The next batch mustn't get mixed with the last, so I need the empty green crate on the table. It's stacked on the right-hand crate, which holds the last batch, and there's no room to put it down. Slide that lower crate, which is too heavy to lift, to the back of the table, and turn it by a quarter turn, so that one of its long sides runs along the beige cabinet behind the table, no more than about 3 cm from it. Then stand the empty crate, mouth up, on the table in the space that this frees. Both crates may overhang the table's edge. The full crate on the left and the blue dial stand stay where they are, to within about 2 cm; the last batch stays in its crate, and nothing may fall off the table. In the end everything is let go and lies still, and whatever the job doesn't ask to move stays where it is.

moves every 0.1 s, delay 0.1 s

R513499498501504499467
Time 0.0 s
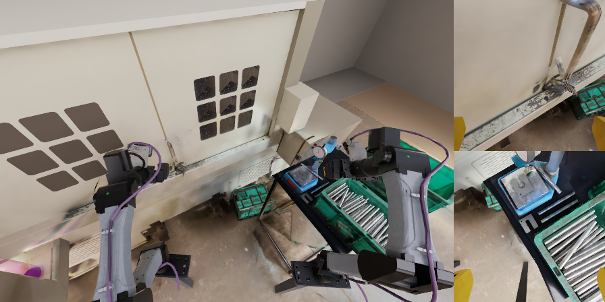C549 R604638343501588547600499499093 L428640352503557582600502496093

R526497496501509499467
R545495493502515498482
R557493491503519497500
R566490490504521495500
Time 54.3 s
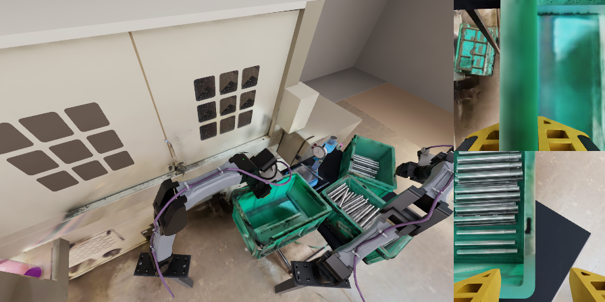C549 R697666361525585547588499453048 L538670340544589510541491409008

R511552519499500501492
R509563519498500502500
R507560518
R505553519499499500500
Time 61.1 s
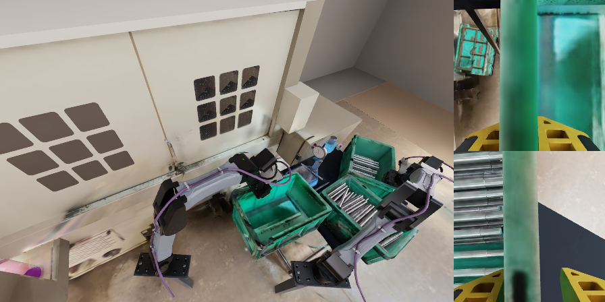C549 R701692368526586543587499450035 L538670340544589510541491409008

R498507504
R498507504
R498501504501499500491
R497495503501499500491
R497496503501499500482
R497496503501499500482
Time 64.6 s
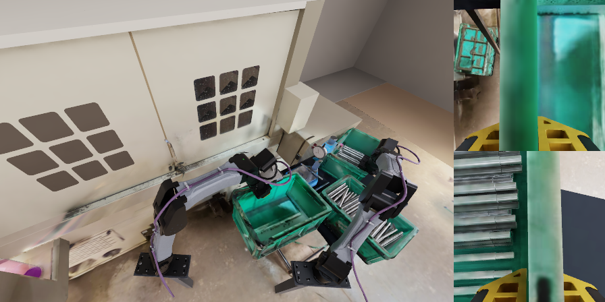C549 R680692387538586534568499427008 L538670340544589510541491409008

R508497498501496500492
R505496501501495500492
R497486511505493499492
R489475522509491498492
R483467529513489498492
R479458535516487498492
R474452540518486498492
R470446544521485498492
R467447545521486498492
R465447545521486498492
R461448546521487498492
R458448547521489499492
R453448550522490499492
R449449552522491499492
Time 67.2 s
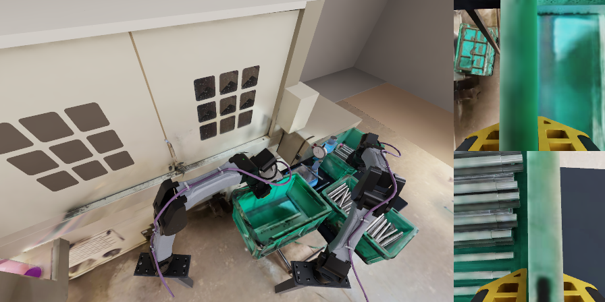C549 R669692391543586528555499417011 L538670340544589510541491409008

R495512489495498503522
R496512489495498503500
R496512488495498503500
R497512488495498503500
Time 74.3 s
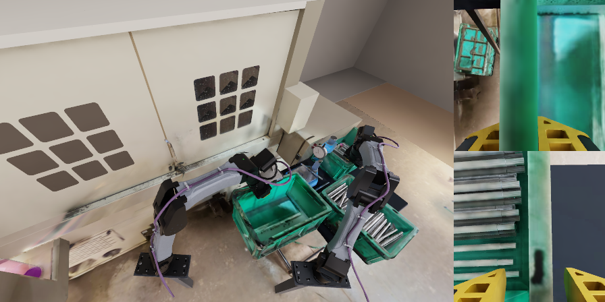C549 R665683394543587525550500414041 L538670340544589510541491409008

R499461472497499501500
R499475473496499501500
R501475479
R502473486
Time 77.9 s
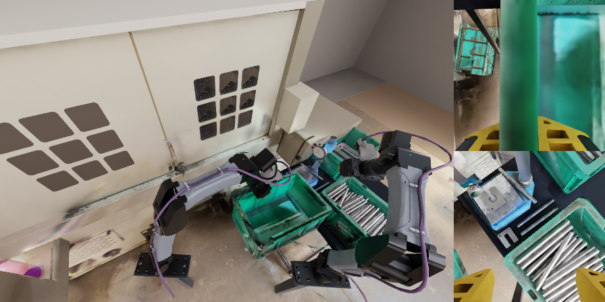C549 R617644349504587550600499494060 L538670340544589510541491409008

R436494459500467500500
R444500463500471501500
R452504467500474501500
R460509473499478501500
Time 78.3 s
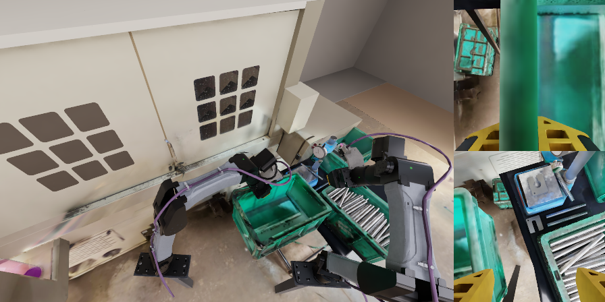C549 R599639338491586551597496524060 L538670340544589510541491409008

R466512477499481501500
R477510485500487502500
R485507491500491503500
R491504496500494503500
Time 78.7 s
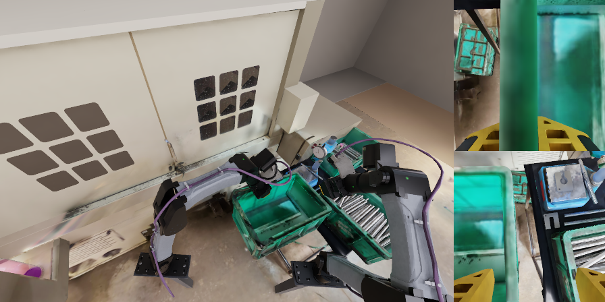C549 R591641333485586549592495538060 L538670340544589510541491409008

R491504497500495503500
R492504497500496503500
R492504497500496503500
R492504497500496503500
R492504497500496503500
R492504497500496503500
R492504497500496503500
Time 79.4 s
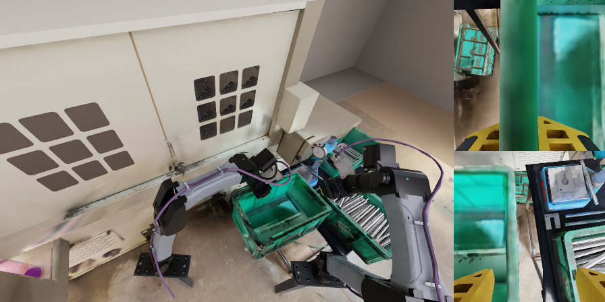C549 R591641332484586548592495539060 L538670340544589510541491409008

R493503497500497502500
R495500498501497501500
R497499499
hold
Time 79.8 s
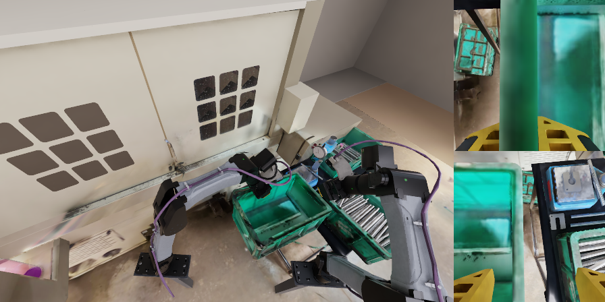C549 R589642332481586548591497542060 L538670340544589510541491409008

hold
hold
R492517505499500501495
R485534510497500501495
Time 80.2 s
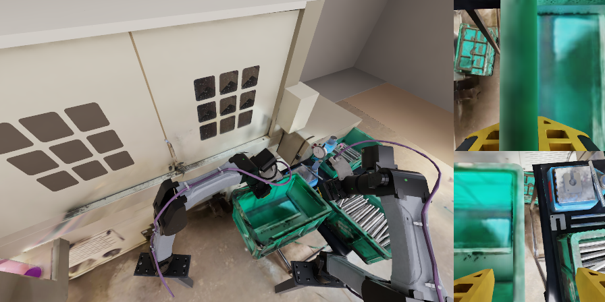C549 R589643332481586547590497542059 L538670340544589510541491409008

R482545515496501501500
R486544522499504500500
R495539525502506499500
R499536526504507498500
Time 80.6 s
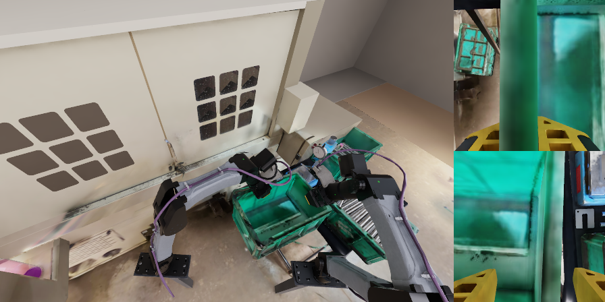C549 R581659331475590536588505548055 L538670340544589510541491409008

R503529525505507498500
R503525523505506497500
R505513520505505497488
R505506517505505497489 L502500500
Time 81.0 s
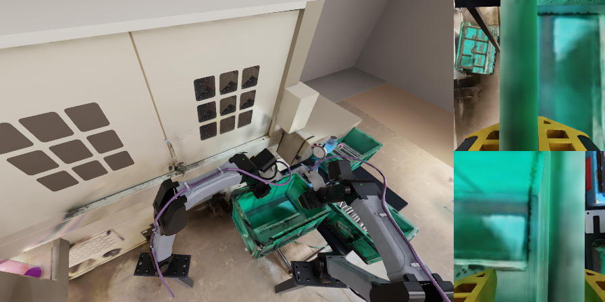C549 R580670334475590536589506546053 L538670341542590511541492409008

R506502514504505497494 L505498500
R506502511502504497500 L505498500500501497492
R506502509502504497500 L505498500500501497492
R506502509501504497500 L505498500500501497492
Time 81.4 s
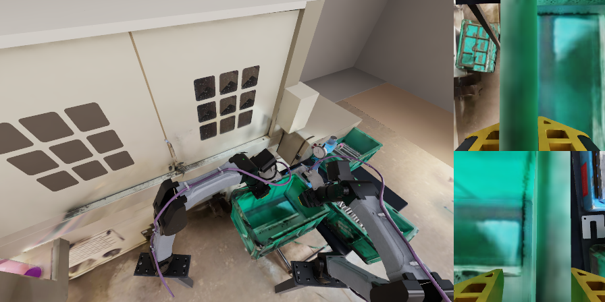C549 R580670336475589538589505546044 L537671341541590511542492409008

R506499507501504497486 L505498500500501497492
R506496506501504497486 L505498500500501497492
R506496506501504497462 L505498500
R506496506501504497469 L505498500
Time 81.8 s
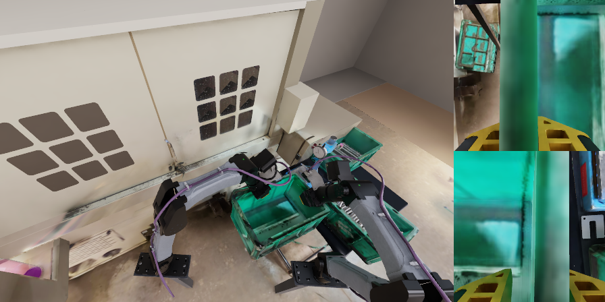C549 R580670336476589538589504545012 L537671340541590510541492409008

R505496506500504497488 L505497500
R503495506501501498490 L504497501
R503495506501500498490 L504497501
R503496506501500498490 L503497501
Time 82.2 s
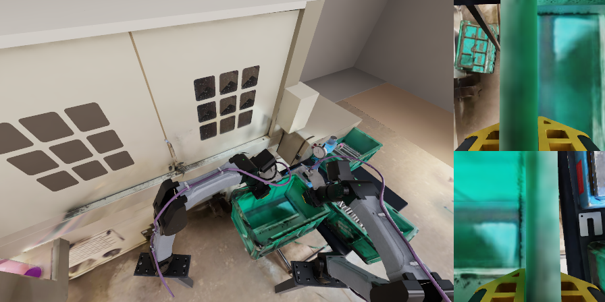C549 R581670336477589539590504542010 L538671340542590510541491409008

R503496505 L503497501
R503496505 L503497501
R502496505 L503497500
R502496505 L503497500
R502496505 L503496500
R502496505 L503496501
R502495505 L503496501
R502496505 L503496500
R502496505 L502497500
R501496505 L502497500
R501497504 L502497500
R501497504 L502497500
R501497504 L502497500
R501497504 L502497500
R501497504 L502497500
R501497504 L502497500
R501497504 L502497500
R501497503 L501497500
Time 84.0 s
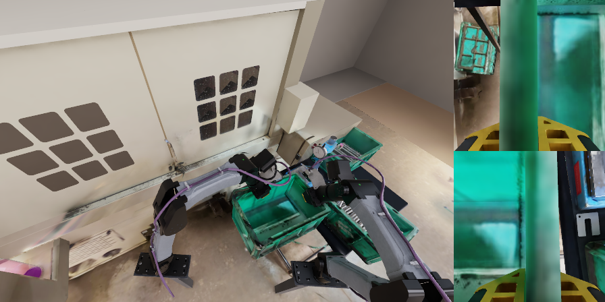C549 R581669337478590539591504542010 L538671341543590511541491409008

R501498502 L501497499
R501499501 L501498499
R500499501 L501498498
L501498498
L500498498499500500540
L501498498499500500540
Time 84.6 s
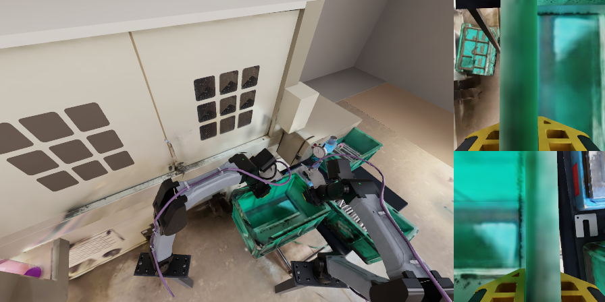C549 R582669337479590539590502543010 L539670341544589510541490409013

L497500499500500502536
R495496501501501504490 L486511500501499509509
R494495501501501505490 L480519500501498513500
R494495501501501505490 L478522501501497515500
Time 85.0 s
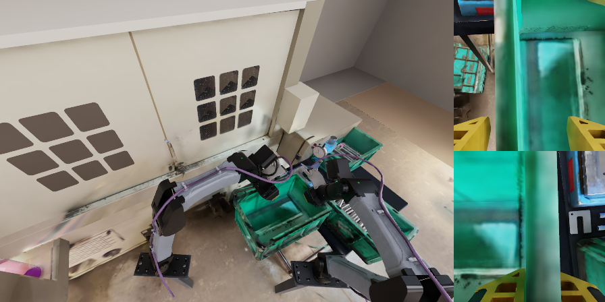C549 R583670337483591538590499544010 L544664340556583508537484409054

R494495501501501505490 L477524501501497516500
R494495501501501505490 L477524501501497516500
R494495501501501505490 L471505500501497516500
R494495501501501505490 L466487498501498516500
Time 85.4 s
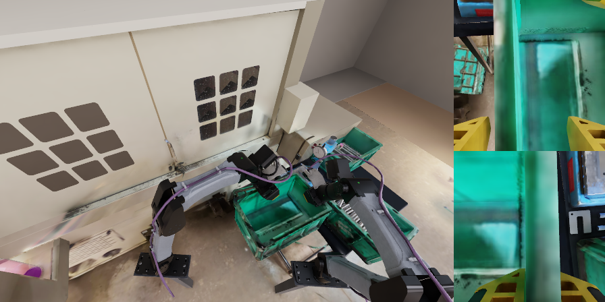C549 R583670337483591538590499544010 L544663340556582508537484409054

R494495501501501505490 L456472496501498516500
R494495501501501504490 L447470491500498518500
R496495501502501503490 L439479489498497521500
R497496501 L438486490497498523500
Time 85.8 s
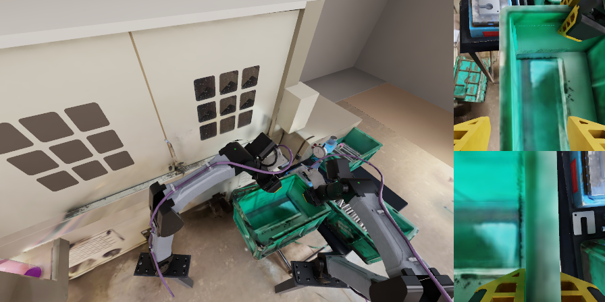C549 R582670337481591538590502543010 L542645340562578511536484408054

R498496501 L443498490497498524500
R498496501 L447508491496499525500
R499496501 L456525493495499526500
R499496501 L463535496495499526500
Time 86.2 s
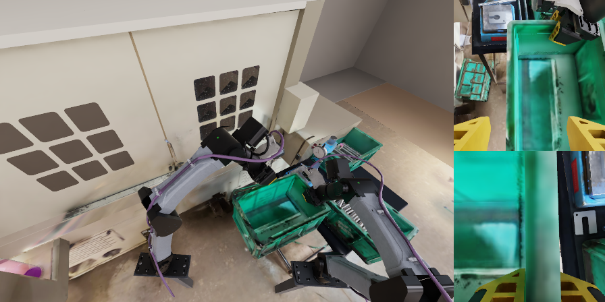C549 R582670337480591538591502542010 L534629337563576513537485408054

R499496501 L470545500495499526500
R499496501 L474547502495499525500
R499496501 L476545504496499524500
R499496501 L477544505497499523500
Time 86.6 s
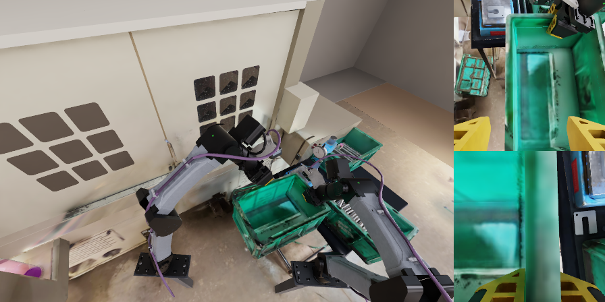C549 R582670337480590538591502542010 L531628336561578511537484408054

R499496502 L478544506497498523500
R499498502 L478543506497498523500
R499498502 L478543506497498523500
R499498502 L478543506497498523500
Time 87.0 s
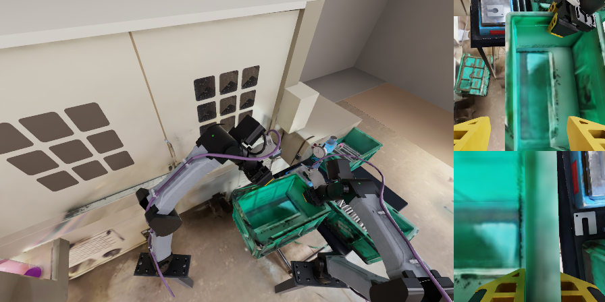C549 R582669337480590538591502542010 L531629336561578511537484408054

R499498502 L478543506497498523500
R500498502 L478543506497498523500
R500499502 L478540506498498522500
R500499502 L478532505499497519500
R500499502 L479521503500497515500
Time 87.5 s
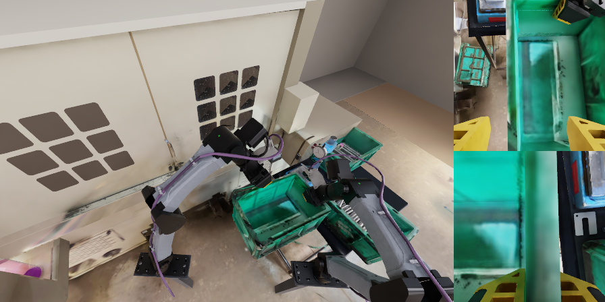C549 R582669337480590538591502542010 L530636337554584508537485408054

R500498502 L480515501501497512500
R500498502 L481514501500497512500
R500498502 L481514501500497511500
R500499502 L482514501500497511500
R500499502 L482514501500497511500
R500499502 L482514501500497511500
R500499502 L482514500500497511500
R500499502 L482514501500497511500
R500499502 L482514501500497511500
R500499502 L482514501500497511500
R500499502 L482514500500497511500
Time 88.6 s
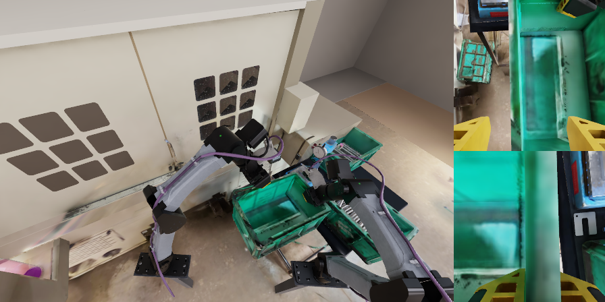C549 R582669337480590539591502542010 L530636337553584509537486408054

L482513500500497511500
L484513500500497510500
L485512500500497509500
L486511500500498509500
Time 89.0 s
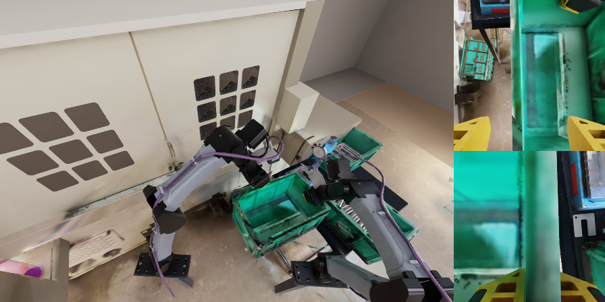C549 R582669337480590539591502542010 L529637337551586509538487408054

L486510500500498508500
L487510499500498508500
L487509500500498508500
L487509500500498508500
L487509500500498508500
L487509500500498508500
L487509500500498508500
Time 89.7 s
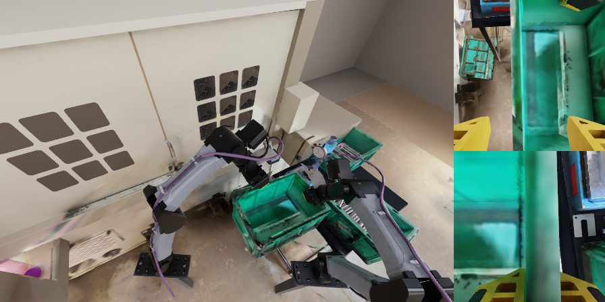C549 R582669337480590539591502542010 L528637337550586509538488408054

L489508500500498506500
L493506500500498505500
L496504500499499503500
L497503499
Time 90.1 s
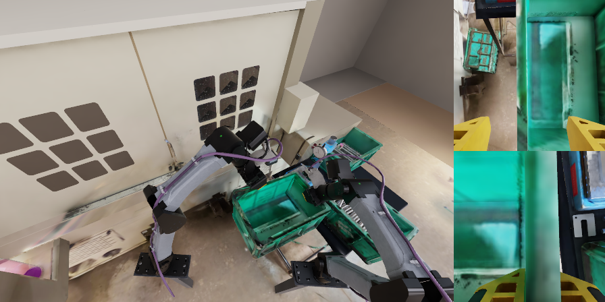C549 R582669337480590539591502542010 L526639337545589510540490409054

L498502500
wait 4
R504491500505500498490
R508482499510500495490
R518467498518501491490
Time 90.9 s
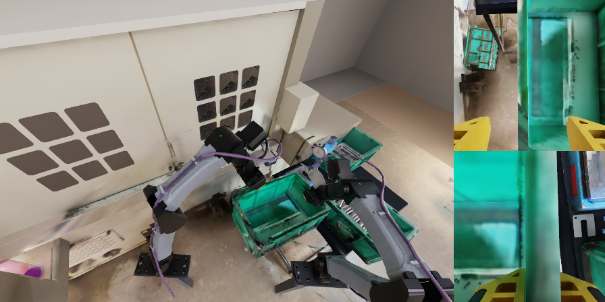C549 R582668337480589541590501543010 L525639337544589510540490409054

R528456498523503487490
R545447497525507482490
R560441496524512478490
R571446493517516477490
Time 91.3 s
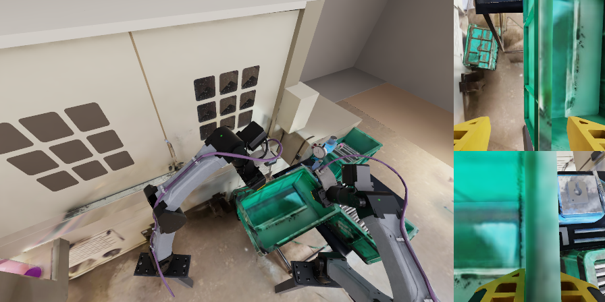C549 R587654335486578561590485541010 L525639337544589510540490409054

R575454490509518477490
R577467489499518482490
R576476489493517488490
R574485490491516496490
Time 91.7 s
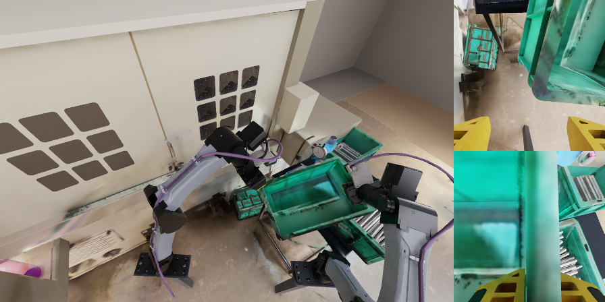C549 R613635330517569571591462515010 L525639337544589510540490409054

R571493491490515502490
R568498488492514506490
R565498484494514509490
R563500481497514511490
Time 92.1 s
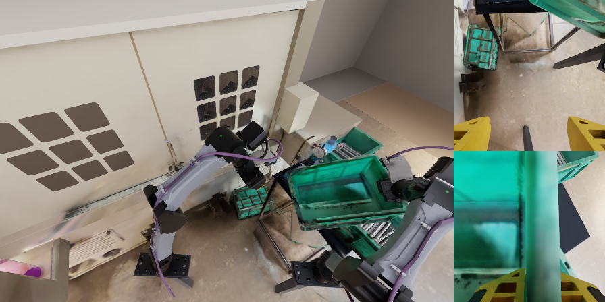C549 R635631328527573563594465500010 L525639337544589510540490409054

R563504479498515513490
R562508477500517515490
R561509475502518516490
R561510474504520516490
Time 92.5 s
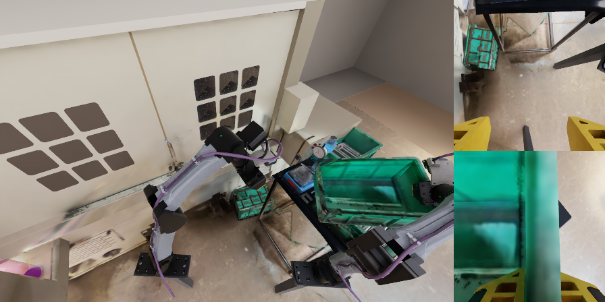C549 R658629321533574559594472481010 L525639337544589510540490409054

R561510474506522516490
R562511478508526516490
R564512482510528516490
R566512492512530514490
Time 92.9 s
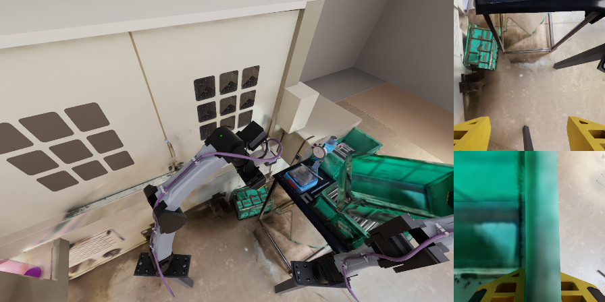C549 R679629313540573555590481460010 L525639337544589510540490409054

R571510499514532511490
R573510511515534507490
R575510519515536504490
R572519527512536500490
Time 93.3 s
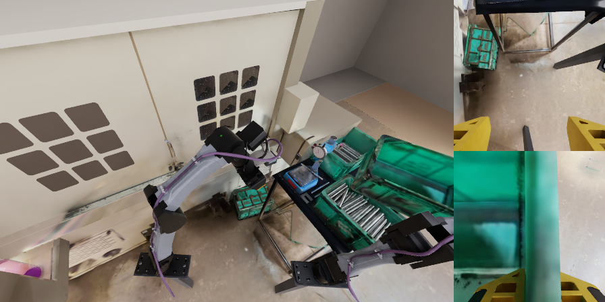C549 R697631314547570554578496437010 L525639337544589510540490409054

R567526535511534496490
R556541531506529495490
R549557523501525496490
R543569512496521498490
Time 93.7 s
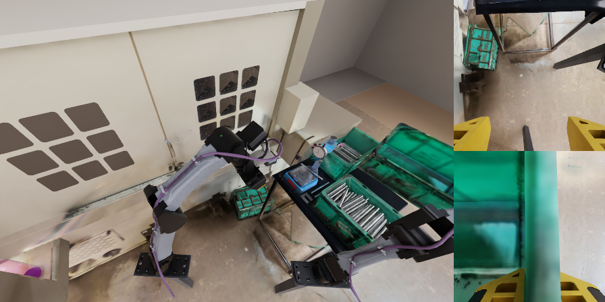C549 R710641326557567547562502422010 L525639337544589510540490409054

R539574505493517499490
R533569500492514500490
R527563499493511500490
R522553499494509501490
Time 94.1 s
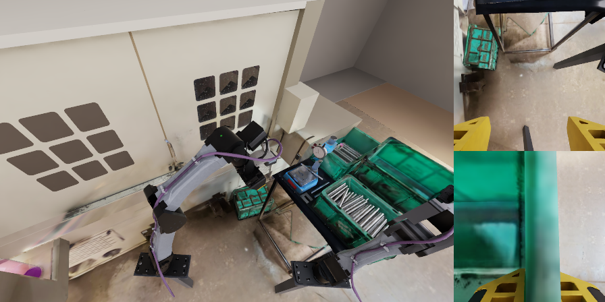C549 R715665329555575537555500417010 L525639337544589510540490409054

R519547499495507501490
R516540499496507501490
R514536498496506501490
R511531497496506501490
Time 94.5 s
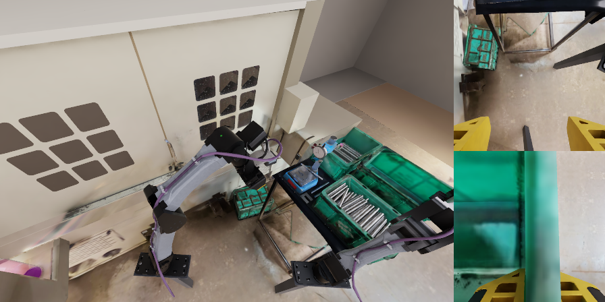C549 R717678329550580533555500416010 L525639337544589510540490409054

R510528497496506500490
R507531492493506501490
R504536487490506502490
R500542482487506504490
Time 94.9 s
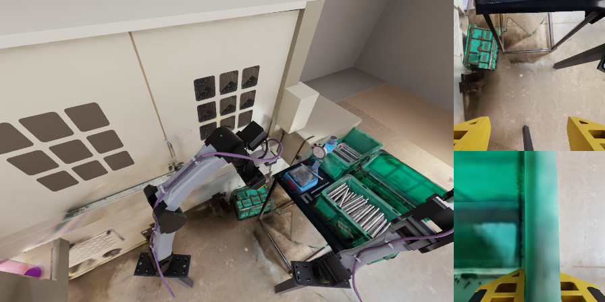C549 R717684329547583531554500416010 L525639337544589510540490409054

R497546479484505505490
R498538481486505504540
R498529485488504503540
R498525486489503502529
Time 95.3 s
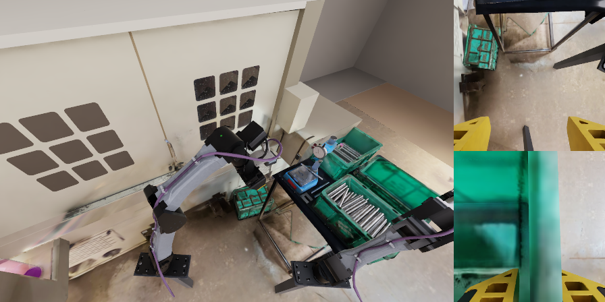C549 R717690327545585526552498415034 L525639337544589510540490409054

R498525485488503502500
R498526485488503502500
R497526485488503502500
R497526485488503502500
R491511480487503503500
R484497475486503505500
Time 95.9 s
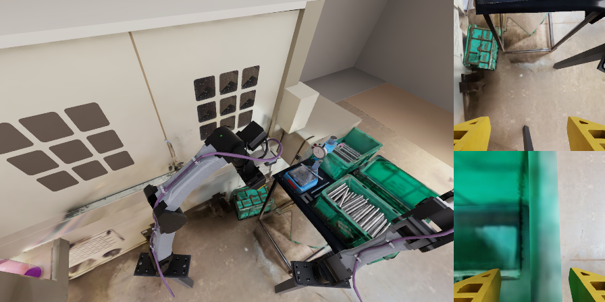C549 R717689328546585527552498415049 L525639337544589510540490409054

R477481473487503505500
R472465471489502504500
R472459472491502502500
R473463473492502502500
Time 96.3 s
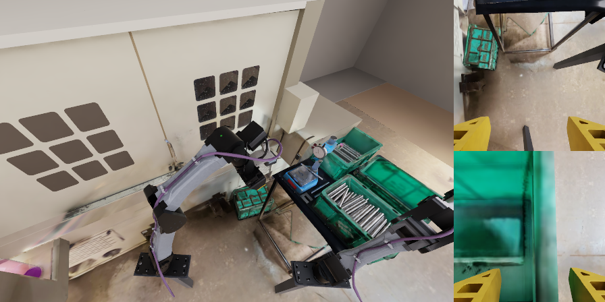C549 R713678326546585528553499415049 L525639337544589510540490409054

R480486475491503504500
R485507476489503506500
R489520477487504507500
R491522477487504506500
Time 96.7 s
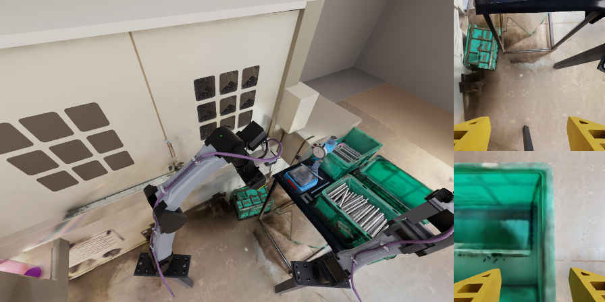C549 R709669326546583531554501416049 L525639337544589510540490409054

R493521477487504505500
R494520477487504505500
R494521477487504505500
R494520478487504505500
R494520478487504505500
R494520478487504505500
R495520478487504504500
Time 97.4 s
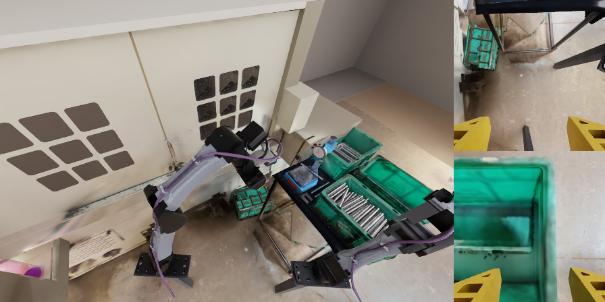C549 R709669326546583531554502416049 L525639337544589510540490409054

R495519478487504504500
R496519477487504504500
R496519477487504504500
R496519477487504504500
R495519478487504504500
R495520478487504504500
R496518479488504503500
R497518479488504503500
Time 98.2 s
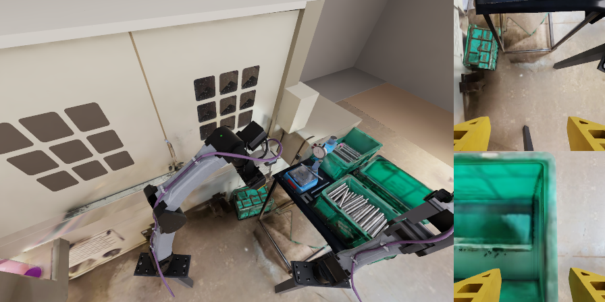C549 R708669326545584531554502416049 L525639337544589510540490409054

R497518479488504503500
R497518479488504503500
R498518479488504503500
R498517479488504503500
R498516480489504502500
R499516481489504502500
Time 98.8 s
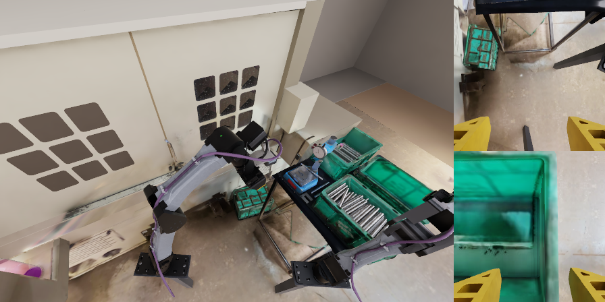C549 R707670326544585530554502416049 L525639337544589510540490409054

R500515482489504501500
R500515482489504501500
R500515481489504502500
R500515481489504501500
R500515482489504501500
R501515482489504501500
R501515482489504501500
R501515482489504501500
R501515482489504501500
R500500500500500500500
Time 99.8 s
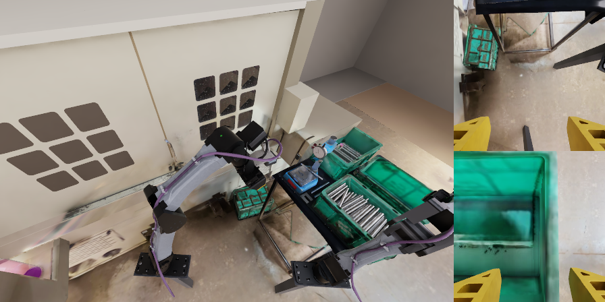C549 R707670325543585530554502416049 L525639337544589510540490409054

R500500500
hold
hold
R501500498
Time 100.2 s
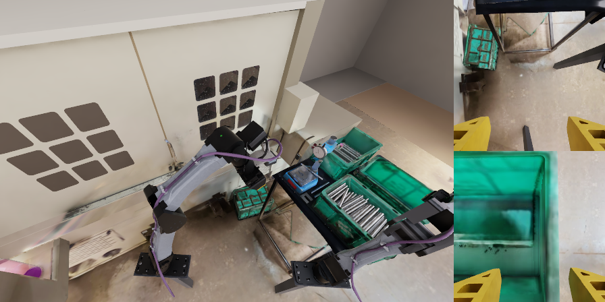C549 R707670326543585530554502416049 L525639337544589510540490409054

R502500497
R502500497
R502500498
R502500498
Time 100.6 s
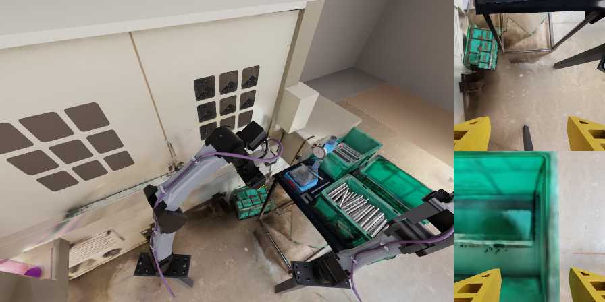C549 R707670326543585530554502416049 L525639337544589510540490409054

R502500498
R502500497
R502500497
R502500498
